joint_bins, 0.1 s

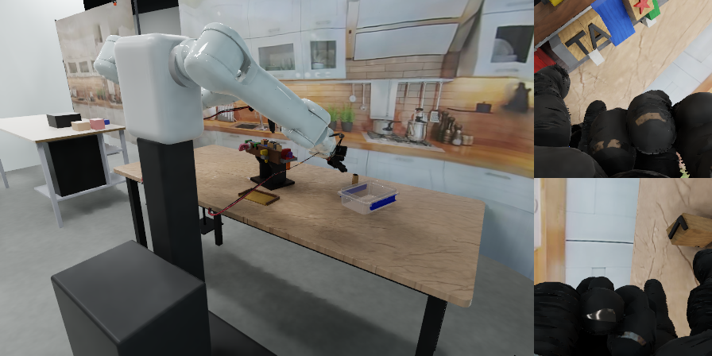R joints -43 -58 23 -55 -114 -7 10, 664 -289 87, 40 -59 -70, -83 -56 -1, 37, tips -13 -125 195, -15 -175 194, 6 -121 124, 17 -127 123, 27 -118 106. L joints -144 81 154 -99 75 17 -83, 466 -66 253, 3 5 -100, 97 -24 2, 34, tips -9 115 197, -14 161 201, 3 115 136, 20 117 137, 34 114 113. Camera -528 -766 485, 75 57 -34, 60 -80 0

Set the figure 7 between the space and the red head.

128 126 126 132 124 132 126 96 128 128 128 128 128 128 128 128 128 128 128 128 128 128 128 128 128 128 128 128 128 128 98 128 128 128 128 128 128 128 128 128 128 128 128 128 128 128
